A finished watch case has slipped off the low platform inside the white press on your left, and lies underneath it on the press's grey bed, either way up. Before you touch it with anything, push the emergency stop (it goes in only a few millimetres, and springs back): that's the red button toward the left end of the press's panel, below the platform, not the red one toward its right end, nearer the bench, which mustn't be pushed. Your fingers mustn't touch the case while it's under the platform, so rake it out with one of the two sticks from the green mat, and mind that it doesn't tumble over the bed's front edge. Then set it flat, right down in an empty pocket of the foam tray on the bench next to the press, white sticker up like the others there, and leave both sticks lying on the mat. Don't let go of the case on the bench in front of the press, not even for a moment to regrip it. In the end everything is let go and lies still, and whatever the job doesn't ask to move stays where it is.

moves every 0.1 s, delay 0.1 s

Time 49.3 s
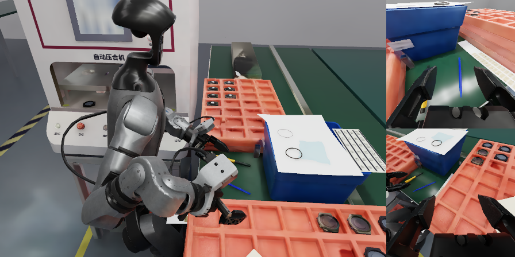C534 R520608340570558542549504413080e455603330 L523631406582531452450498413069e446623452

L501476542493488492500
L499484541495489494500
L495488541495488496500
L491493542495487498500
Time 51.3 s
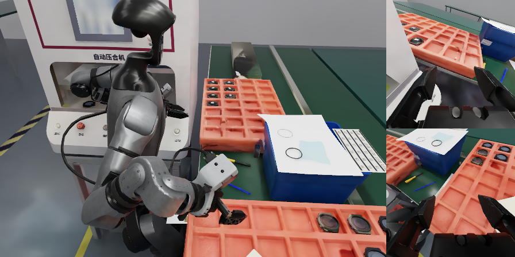C534 R520608340570558542549504413080e455603330 L491625462593532517524478405069e409586442

L464504524497485507500e497472492
L463504523497485507500e499472494
L461503523497485507500
L461504522498485507500
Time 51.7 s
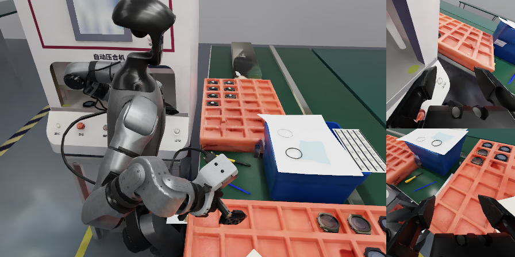C534 R520608340570558542549504413080e455603330 L480626469587539530541477412069e408577439

L460503521498485508500
L457502521498484508500
L457502519498485508500
L456502519498485508500
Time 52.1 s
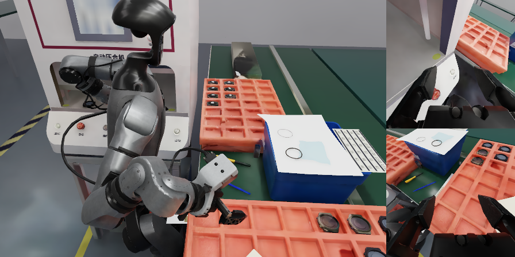C534 R520608340570558542549504413080e455603330 L468626475578545543556476421069e409570435

L453502519498485509500
L453501518498485509500
L452501517498484509500
L451500517498484509500
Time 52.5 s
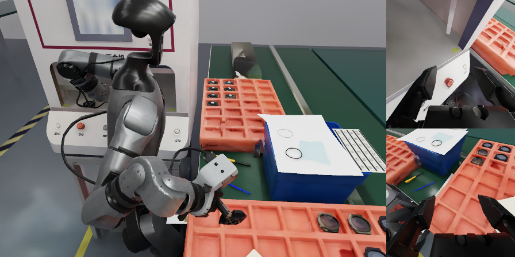C534 R520608340570558542549504413080e455603330 L455627479568552552570477432069e410566432

L451500516499484509500
L449499516499484509500
L447499515498484509500
L447498514498484510500
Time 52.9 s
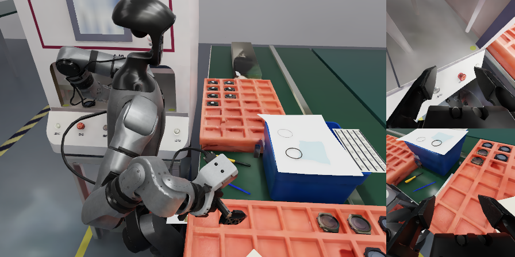C534 R520608340570558542549504413080e455603330 L442628483556557561581479446069e411563430

L446497513498484510500
L445496512498484510500
L445495511498484510500
L444494511498483510500
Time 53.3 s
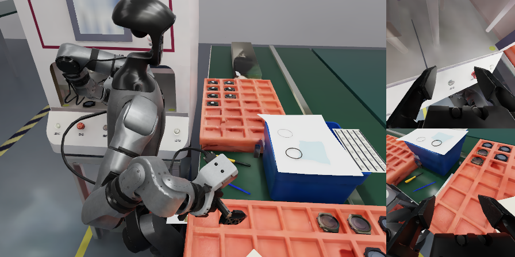C534 R520608340570558542549504413080e455603330 L429628486542562566590482461069e411561430

L443493510498483510500
L445492510499484510500
L443490509499483510500
L442489510499483510500
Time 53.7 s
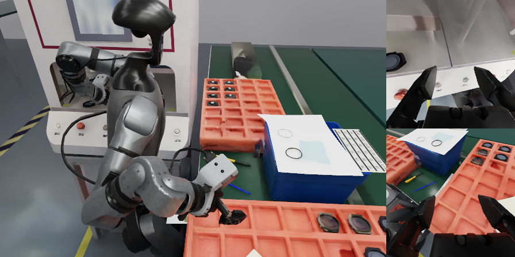C534 R520608340570558542549504413080e455603330 L415629488527567570596485477069e412560430

L445489509499483510500
L447490514498483510500
L451491517498483509500
L454491518499483508500e498505506
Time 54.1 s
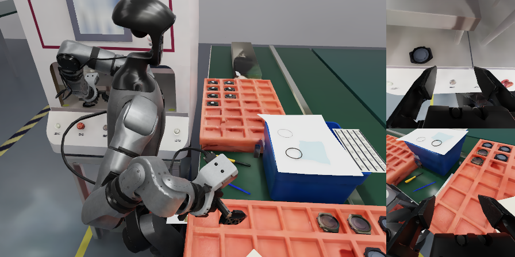C534 R520608340570558542549504413080e455603330 L402630491511571569599490494069e411560432

L465489513501487507500e498506497
L471489513501490506500
L473489515500492507500
L473490516500491507500
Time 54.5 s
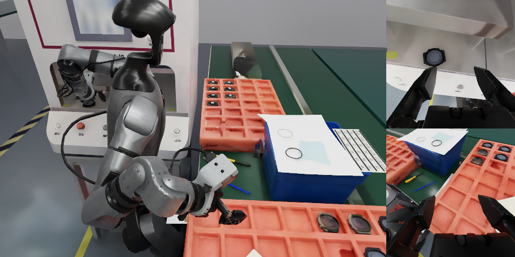C534 R520608340570558542549504413080e455603330 L395631494502573568599492506069e410563434

L474488514501491506500e498506500
L476487512502491505500e498508496
L477486510502493506500
L477485511501494507500
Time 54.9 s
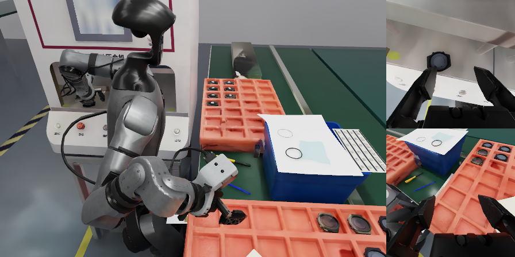C534 R520608340570558542549504413080e455603330 L393633498497575566599492514069e409567436

L477486511501494507500
L479486511502494506500e499506500
L481485508503494505500e499505496
L481484505503496505500
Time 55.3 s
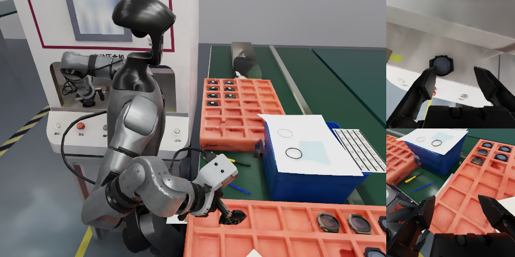C534 R520608340570558542549504413080e455603330 L391634500494576565598493517069e409568437

L482483505502497506500
L483484504502497505500
L484484504502497505500
L485484504503498505500
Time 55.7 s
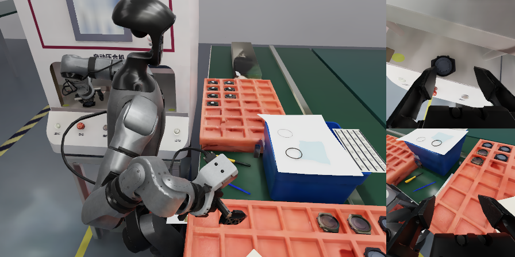C534 R520608340570558542549504413080e455603330 L390633500492576565598494518069e409570436

L488487503502498504500
L492491502502499503500
L494495501
L497497500
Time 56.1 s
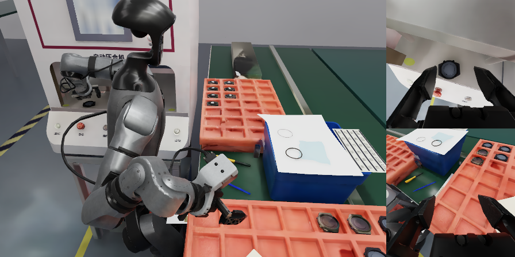C534 R520608340570558542549504413080e455603330 L387630501489574566598497520069e409569436

L498499500
hold
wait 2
L499503499
L498505499499501500500
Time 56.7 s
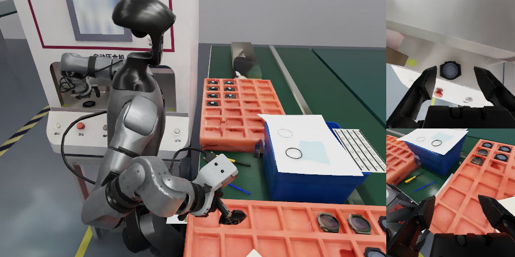C534 R520608340570558542549504413080e455603330 L386630501488574567598498520069e409569436

L497507499
L497509498e498512498
L498510498499502499500e498514497
L498508498
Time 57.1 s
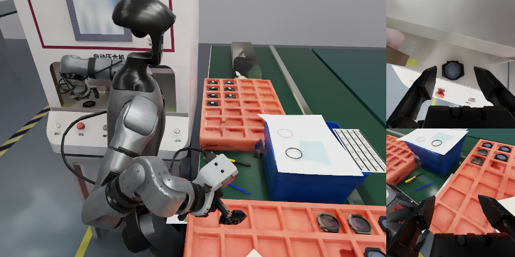C534 R520608340570558542549504413080e455603330 L385632501488574566598498519069e409570436

L497506500
L499508499500502500500
L500508499
L501509500
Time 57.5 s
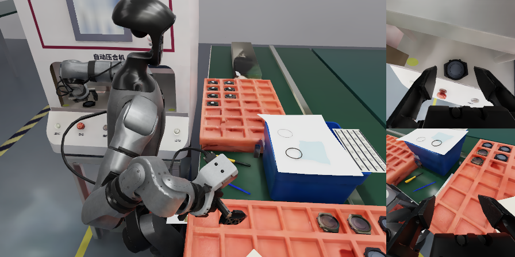C534 R520608340570558542549504413080e455603330 L383633501489574567598499518069e408574436

L501511499
L501510499
L502509500
L502509500
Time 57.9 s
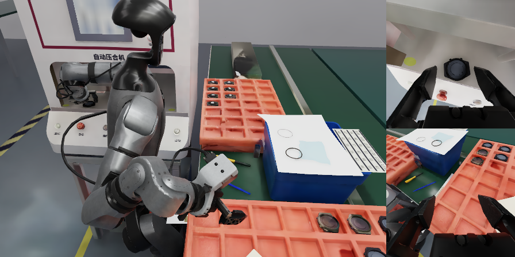C534 R520608340570558542549504413080e455603330 L383636501489573567599499517069e408575436

L503510500
L502509500
L503509500
L502509500
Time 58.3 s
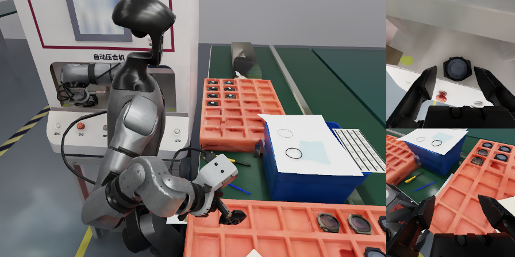C534 R520608340570558542549504413080e455603330 L383638501489573567598499517069e408577436

L503507500
L503506499
L500500500500500500500
hold
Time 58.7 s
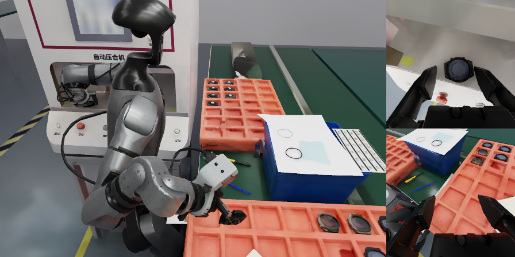C534 R520608340570558542549504413080e455603330 L383638501489573568598499517069e408578436

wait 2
L501500500500500500460
L501500500500500500460
L501500500500500500469
L500500500500500500476
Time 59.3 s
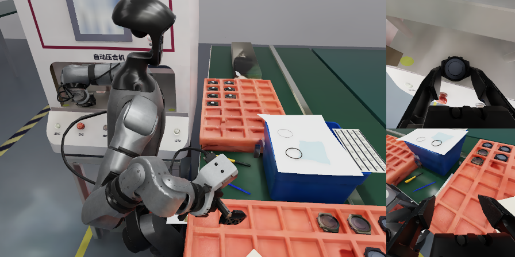C534 R520608340570558542549504413080e455603330 L383638501489573568599499517050e408578436

L500500500500500500476
L500500500500500500476
R500500500500500500486 L500493500
R500500500500500500486 L500487500
R500500500500500500492 L506481498499501498490
